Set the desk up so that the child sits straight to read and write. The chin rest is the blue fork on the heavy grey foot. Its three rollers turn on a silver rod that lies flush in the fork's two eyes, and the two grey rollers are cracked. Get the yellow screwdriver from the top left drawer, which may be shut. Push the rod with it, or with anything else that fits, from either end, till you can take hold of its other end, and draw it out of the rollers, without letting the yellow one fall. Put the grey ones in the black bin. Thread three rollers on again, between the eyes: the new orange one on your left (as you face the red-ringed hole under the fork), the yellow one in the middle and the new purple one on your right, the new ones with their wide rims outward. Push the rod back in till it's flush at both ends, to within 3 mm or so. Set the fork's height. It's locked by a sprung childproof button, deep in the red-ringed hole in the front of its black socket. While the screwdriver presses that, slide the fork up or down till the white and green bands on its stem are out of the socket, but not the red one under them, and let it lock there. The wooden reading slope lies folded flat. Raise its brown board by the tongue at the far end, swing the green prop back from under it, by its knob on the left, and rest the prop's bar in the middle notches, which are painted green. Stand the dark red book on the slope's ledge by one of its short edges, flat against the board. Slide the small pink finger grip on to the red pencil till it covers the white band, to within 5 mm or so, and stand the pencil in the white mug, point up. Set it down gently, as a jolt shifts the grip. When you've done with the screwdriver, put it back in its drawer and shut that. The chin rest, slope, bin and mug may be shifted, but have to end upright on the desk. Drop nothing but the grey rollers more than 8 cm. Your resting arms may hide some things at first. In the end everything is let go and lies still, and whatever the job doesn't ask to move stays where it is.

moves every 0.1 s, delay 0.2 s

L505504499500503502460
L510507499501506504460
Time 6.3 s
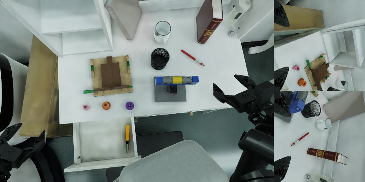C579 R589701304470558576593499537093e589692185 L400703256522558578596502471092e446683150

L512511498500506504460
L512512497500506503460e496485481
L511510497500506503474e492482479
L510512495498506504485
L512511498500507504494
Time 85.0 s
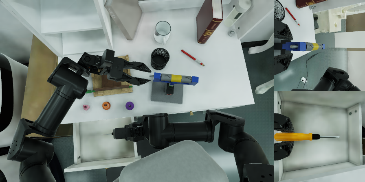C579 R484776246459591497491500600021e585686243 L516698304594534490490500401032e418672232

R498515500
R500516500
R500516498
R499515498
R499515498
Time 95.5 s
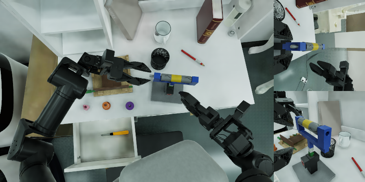C579 R545700284443546568532589466052e599675159 L516698304594534490490500401032e418672232

R513484504494517508500e488491486
R512484503494516508500e494490489
R508488504494515508500
R507489510495515508500
R502492508498509505500e500506505
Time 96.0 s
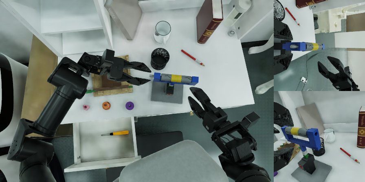C579 R553693287460548578506586450052e593672152 L516698304594534490490500401032e418672232

R497497509500503502500e520504509
R493504507
R494504509
R497504508e519504512
R498503506e526501511
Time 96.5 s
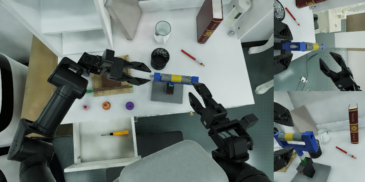C579 R553692291466549580496584446052e592675155 L516698304594534490490500401032e418672232

R496503504
R497503505
R498503505500501501500e515502510
R498503505e518501511
R496502502
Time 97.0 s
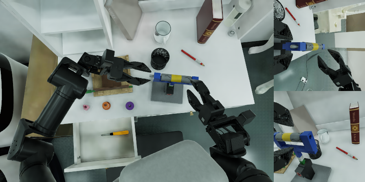C579 R553693294466549580495584446052e597677159 L516698304594534490490500401032e418672232

R499500502
R500500501
hold
hold
hold
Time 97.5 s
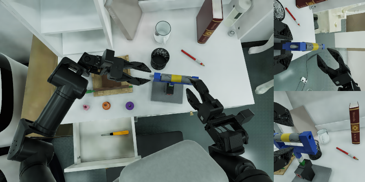C579 R552693295466549580494584446052e601677162 L516698304594534490490500401032e418672232

R499503503 L501500500
R498504505 L502500500
R498504505 L503500500
R499503505e509503509 L504500500
R499503505e510502510 L504500499
R497502504 L504500499
R498502503 L503500499
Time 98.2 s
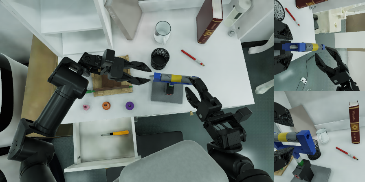C579 R551695297466549580494584446052e602679164 L516698304594534491490500400032e418672232

R498502503 L503500499
R498502503 L502500499
R499502503 L502500499
R500502504e505502506
R499502504e506502507
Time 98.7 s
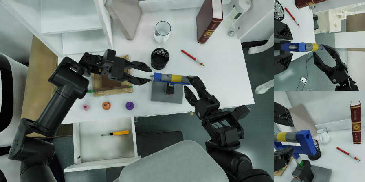C579 R550696299466549580495584446052e603680167 L517698304594534491490500400032e418672232

R498501503
R498502503
R499502503
R499502503
R499502503
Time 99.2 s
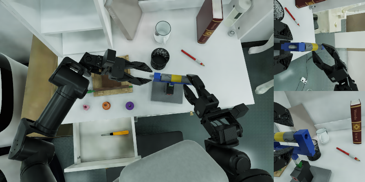C579 R550697301466549580495584446052e604681169 L517698304594534491490500401032e419672232

R499501503
hold
hold
hold
hold
